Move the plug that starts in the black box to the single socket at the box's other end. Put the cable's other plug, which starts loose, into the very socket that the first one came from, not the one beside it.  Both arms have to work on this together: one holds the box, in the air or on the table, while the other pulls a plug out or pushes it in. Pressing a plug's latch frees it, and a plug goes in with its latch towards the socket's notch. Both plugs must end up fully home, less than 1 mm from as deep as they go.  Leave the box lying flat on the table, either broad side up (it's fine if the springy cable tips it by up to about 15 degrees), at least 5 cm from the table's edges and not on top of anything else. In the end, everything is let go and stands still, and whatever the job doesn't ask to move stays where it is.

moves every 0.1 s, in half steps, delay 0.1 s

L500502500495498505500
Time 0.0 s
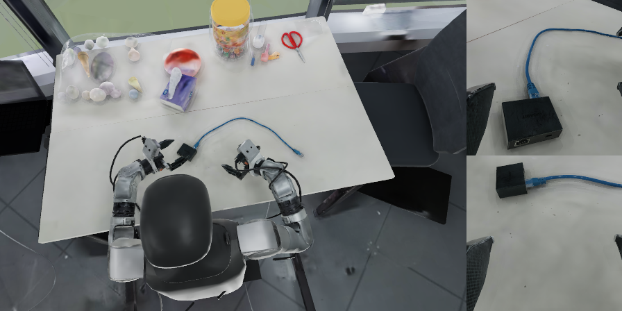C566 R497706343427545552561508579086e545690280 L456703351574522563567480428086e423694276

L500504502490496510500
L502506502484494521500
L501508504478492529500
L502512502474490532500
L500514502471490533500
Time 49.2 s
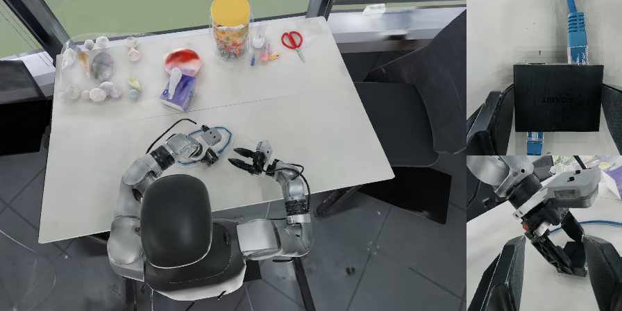C566 R498693339407501537536532588039e545691277 L479720352529592525563501423056e440663309

L472516499492494509490
L472514497495494507490
L474512497495494507490
L474512495495494507490
L476512496493494507490
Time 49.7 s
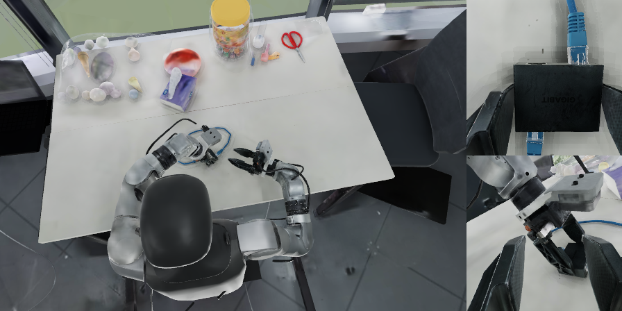C566 R498693339407501537536532588039e545691277 L478721352528593524564500423056e442663309

L478510496495496505490
L480510496495496505490
L487508496
L491508494
L495508495
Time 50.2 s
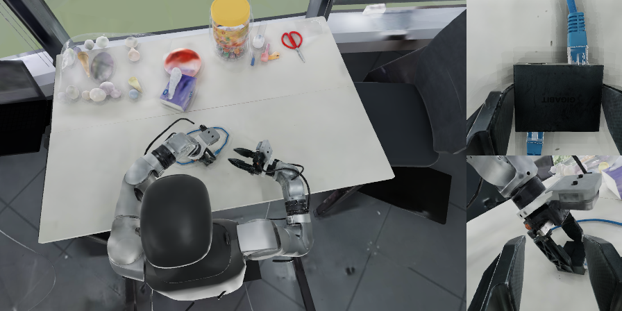C566 R498693339407501537536532588039e545691277 L476721352526594523565501424056e442663309

L495506495
L497506495
L497506495
L497506495
L497506495
L497506495
L497506495
L497506495
L497506495
L497506495
L497506495498500502522
L497506495498500502522
L498504498500500500518
L506498503
L506498503
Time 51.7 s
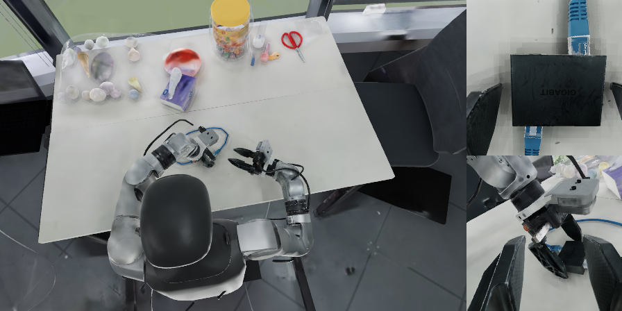C566 R498693339407501537536532588039e545691277 L475722351525595521565500424075e441663309

L506498503
L506498503
L500480498
L495462493
L492438486508502487500
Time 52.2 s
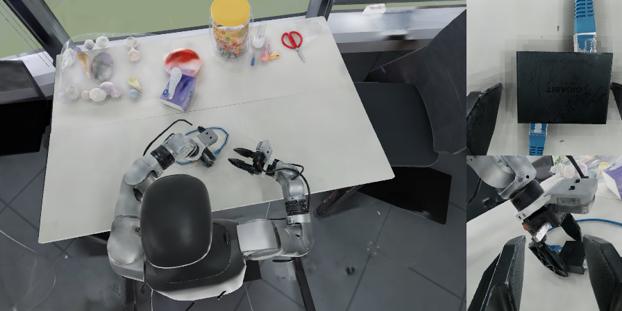C566 R498693339407501537536532588039e545691277 L472721351523595522566502425076e438663308

L499422486519502475500
L503420486524504470500
L517422487524506470500
L521442494516506479500
L520460500511506486500
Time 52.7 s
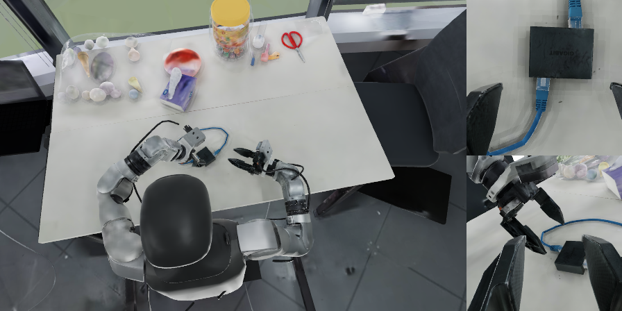C566 R498693339407501537536532588039e545691277 L469711348535588532567501426076e425663304

L520474504506504491500
L513480504505502495500
L511482504503502494500
L511484504503502494500
L509486504
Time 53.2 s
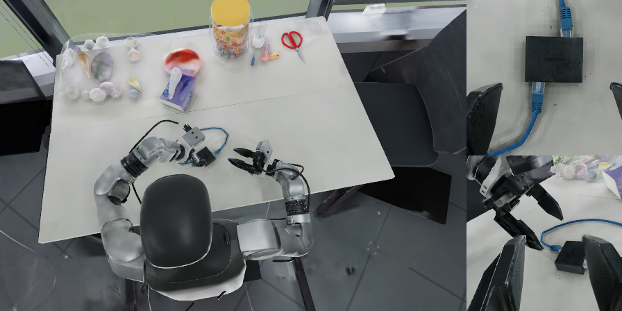C566 R498693339407501537536532588039e545691277 L470708348538586534566500425076e424663303

L508490503
L504494503
L502496500
hold
hold
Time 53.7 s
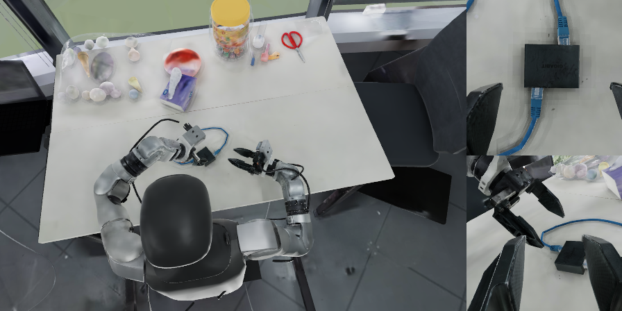C566 R498693339407501537536532588039e545691277 L471707348540585534566500425076e424663304

hold
hold
hold
hold
hold
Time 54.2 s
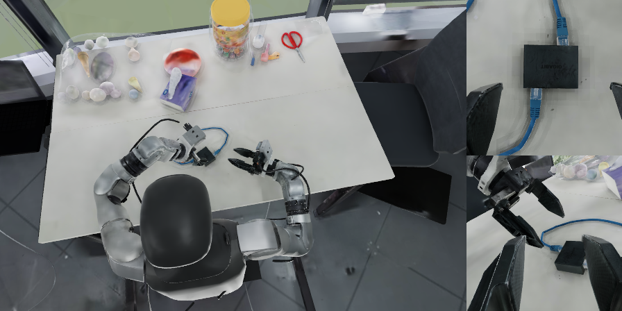C566 R498693339407501537536532588039e545691277 L471707348540585534566500424076e424663304

hold
hold
hold
hold
hold
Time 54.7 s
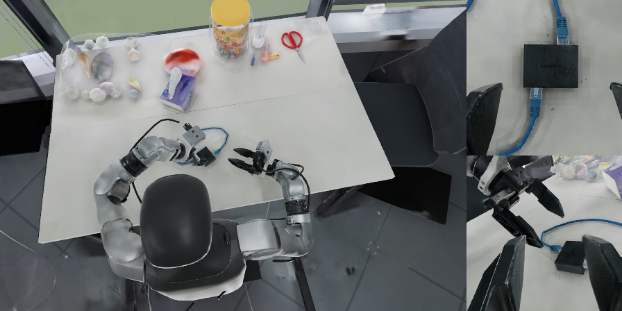C566 R498693339407501537536532588039e545691277 L471707348540585534566500424076e424663303

hold
hold
hold
hold
hold
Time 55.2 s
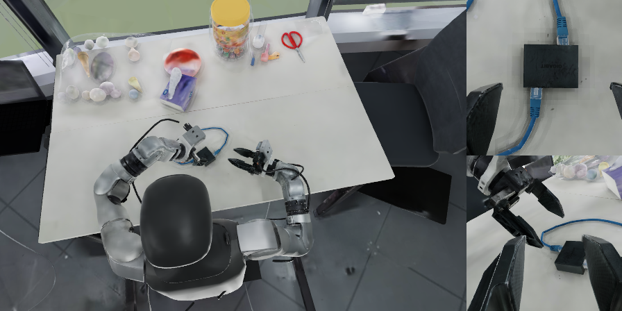C566 R498693339407501537536532588039e545691277 L471707348540585534566500424076e424663303

done
